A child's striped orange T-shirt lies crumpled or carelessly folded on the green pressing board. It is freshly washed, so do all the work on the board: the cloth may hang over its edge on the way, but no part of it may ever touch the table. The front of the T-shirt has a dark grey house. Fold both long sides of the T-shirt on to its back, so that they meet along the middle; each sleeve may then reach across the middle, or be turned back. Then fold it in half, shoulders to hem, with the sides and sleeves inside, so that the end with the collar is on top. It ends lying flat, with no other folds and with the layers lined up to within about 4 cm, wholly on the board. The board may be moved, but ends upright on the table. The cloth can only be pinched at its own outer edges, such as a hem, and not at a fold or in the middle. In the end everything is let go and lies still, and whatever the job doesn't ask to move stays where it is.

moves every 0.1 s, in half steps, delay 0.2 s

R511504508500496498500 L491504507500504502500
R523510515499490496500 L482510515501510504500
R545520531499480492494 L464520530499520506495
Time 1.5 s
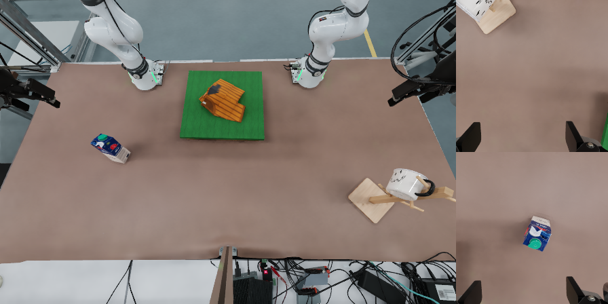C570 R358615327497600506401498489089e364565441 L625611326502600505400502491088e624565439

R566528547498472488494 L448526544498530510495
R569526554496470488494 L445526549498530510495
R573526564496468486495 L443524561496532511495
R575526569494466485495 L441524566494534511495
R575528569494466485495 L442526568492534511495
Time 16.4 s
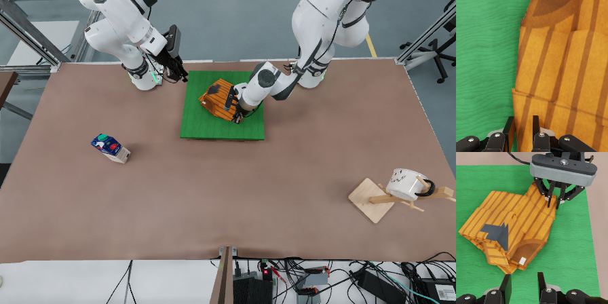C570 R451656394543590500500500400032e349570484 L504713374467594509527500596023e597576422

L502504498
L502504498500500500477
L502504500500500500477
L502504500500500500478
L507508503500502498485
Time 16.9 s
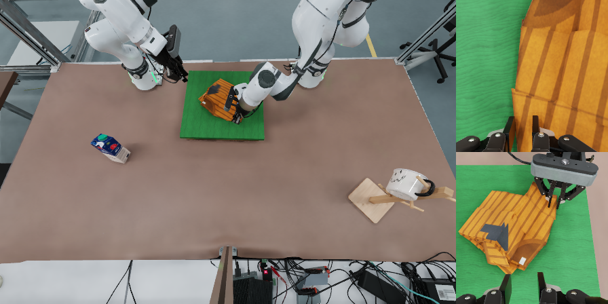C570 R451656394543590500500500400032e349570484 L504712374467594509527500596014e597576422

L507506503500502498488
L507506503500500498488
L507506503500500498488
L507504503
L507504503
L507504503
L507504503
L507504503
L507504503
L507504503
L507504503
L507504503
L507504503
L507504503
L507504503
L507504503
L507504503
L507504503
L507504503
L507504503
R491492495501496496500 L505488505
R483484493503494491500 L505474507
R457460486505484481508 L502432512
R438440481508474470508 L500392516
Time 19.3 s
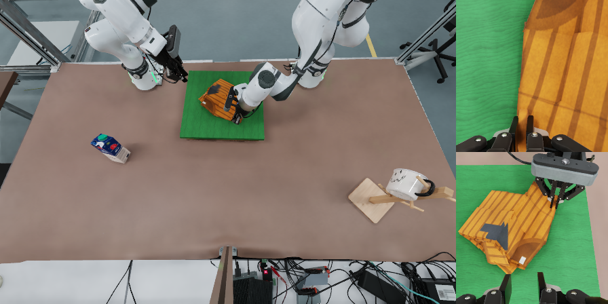C570 R451655393543590501500501400032e347570484 L504713374467594509527500596012e597576422

R424422479508468460514 L493350531495502497490
R450434488505476467506 L496362529495500497490
R455426487506474463506 L497350543491502493490
R457420486506472459506 L495350557488502490490
R448410478507468452506 L489344573484504486490
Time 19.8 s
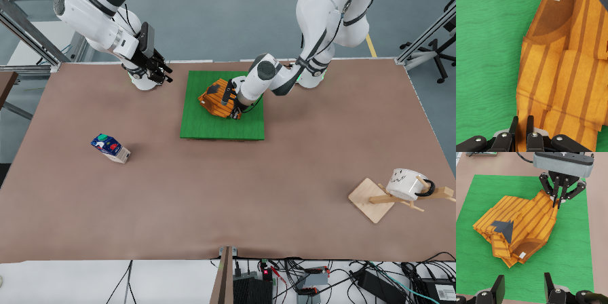C570 R436646389556582510512504401046e340572485 L501698376466594510529500596012e601572429

R464426477504476461512 L493374562486502490490
R474434476502482463506 L495382557486502490490
R485440480501482467506 L500394551486502490490
R483440480501480467500 L500394551486500488490
R491450479500484474500 L500408540489500492490
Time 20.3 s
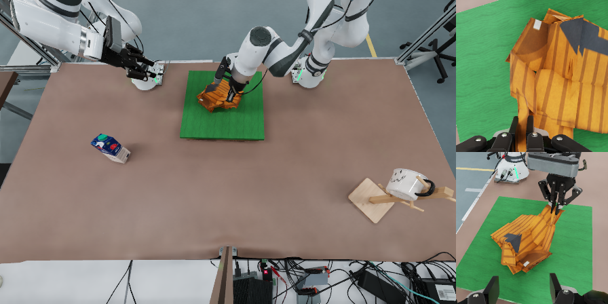C570 R424636387569569521525504403058e335574484 L497680385471595506533504594012e606567440

R496456476501488478500 L498402543489500492490
R504466475499490480500 L499398545486500490490
R507470477499490482500 L497388549484500488490
R510476476500492486500 L498402543486498490490
R514480476500494488500 L500398542487498492490
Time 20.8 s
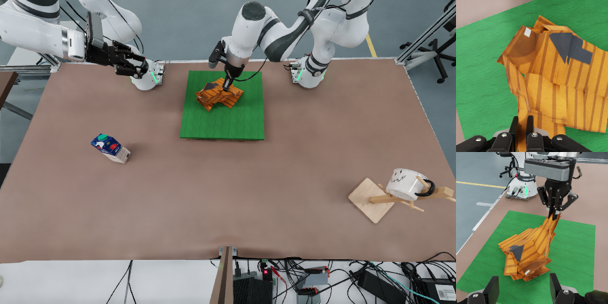C570 R419629386575561526531502405058e332574483 L494668392475597503536506593012e609566446

R521486477498494490500 L504396542484498490490
R523488476499494492500 L502386542482500489490
R523490476499496494500 L505402536484498490490
R521490477499496494500 L505396536485498492490
R517494479499496496500 L507394533484498490490
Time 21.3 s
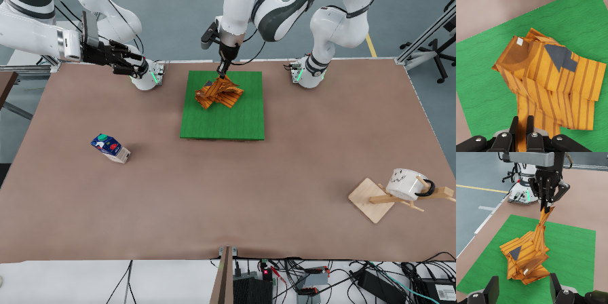C570 R418628386576559527532501405058e332574481 L490655399479598500540509591012e610565450

R512500484 L505384536482500491490
R507502491 L509398529485498492490
R501502496 L514392524483498493490
L523388519482498491490
R497498505 L529382516480498489490
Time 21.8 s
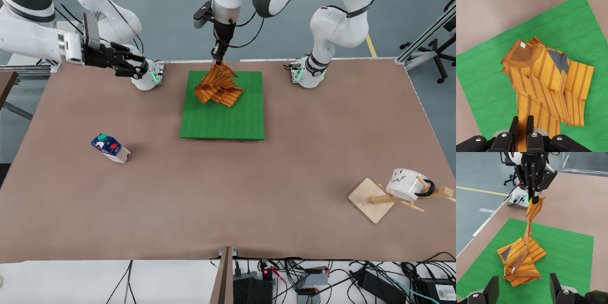C570 R421627383576558528534500406058e334572478 L488642404482598497543511589012e611565452

R497496507 L538374508480498489490
R497496507 L547372501480498489490
R497496507 L556372493480498491490
R497496507 L550398494483496493490
R497496507 L553398490483498493490
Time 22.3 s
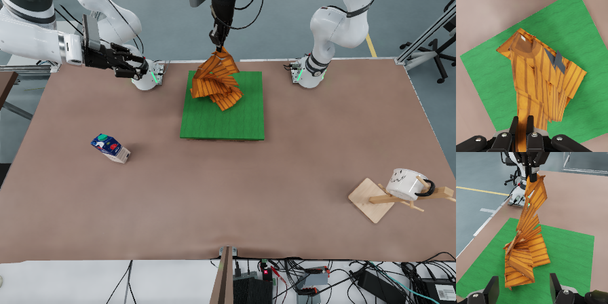C570 R421627383576558528535500406058e334572477 L491626404488599492547513587012e611565453

R499498506 L561396487483500493490
R499500506 L566386482482502491490
R499502504 L558400485483500493490
R499504504 L560396485483500493490
R499506504 L563392486483500493490
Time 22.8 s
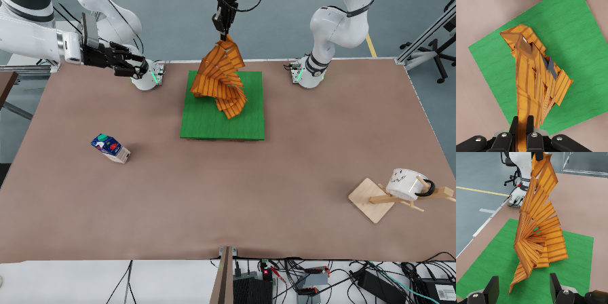C570 R421626383577558528535499406058e334572478 L496613401491599488549515586012e612564454

R499508504 L568384483483500493490
R498506502 L561398487483498495490
L563396486483498495490
L565394486485498494490
L571384485485500492490
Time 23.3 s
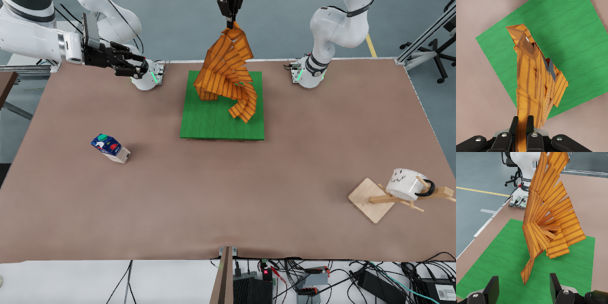C570 R421627384577557528535500406058e333572478 L502601398494599484552517584012e612564454

L559400489485498494490
L557398489487498496490
L557398487490496498490
L560390485490496498490
L550406486491496497490
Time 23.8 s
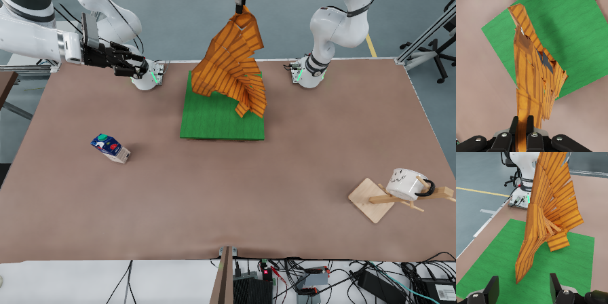C570 R420627384577557528534500406058e333572478 L510587395496598481554518582012e612564453

L545410487490496500490
L541418490490496502490
L539422492490496502490
L540424494490496502490
L538430496492494501490
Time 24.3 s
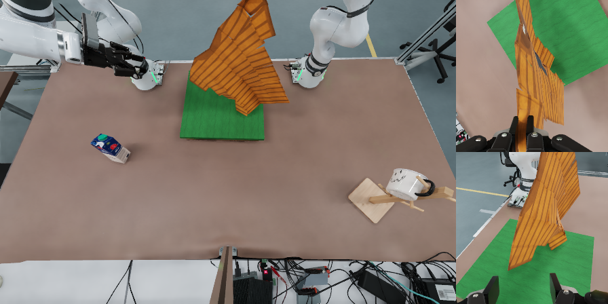C570 R420627383577557528534500406058e333572478 L515576392496598479554520582012e611565451

L534440499492494501490
L532446499492494503490
L530450499490496504490
L533452501490496504490
L533452505490496504490
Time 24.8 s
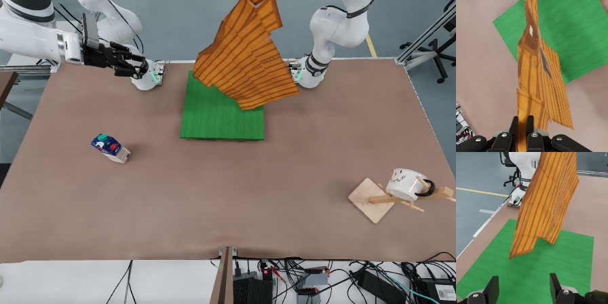C570 R420627383577557528534500406058e333572478 L518570390494597478554522582012e610565449

L533452505490494504490
L534456509490494504490
L532460511490494502490
L530466514492494501490
L530468514492494501490
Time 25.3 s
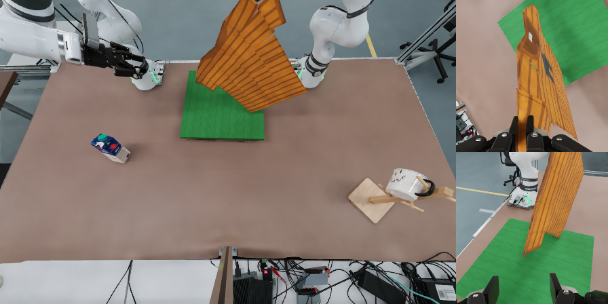C570 R420627383577558528534500406058e333572478 L518567389492597477553524581012e610565449

L530468514492494501490
L530468514492494501490
L528472514492496499490
L526480512494496499490
L517490507496496499490
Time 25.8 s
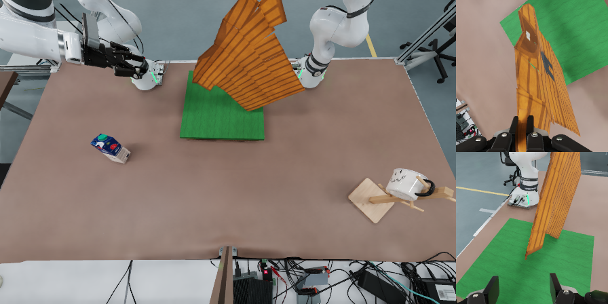C570 R420627383577558528534500406058e333572478 L520564390491597476553525581012e611565450

L506500501
L499508496
L495512497
L493510497
L494508499
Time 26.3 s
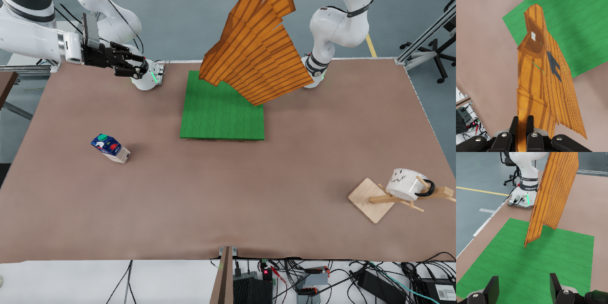C570 R420627383577558528534500406058e333572478 L523562391492596473552527581012e612564452

L494504499
L492500499
L492498499
L492498499
L494498501
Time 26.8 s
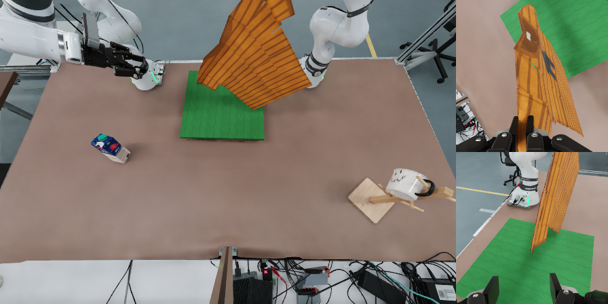C570 R420627383577558528534500406058e333572478 L523563391493596474551526582012e612564452

L494498501
L496500501
hold
hold
hold
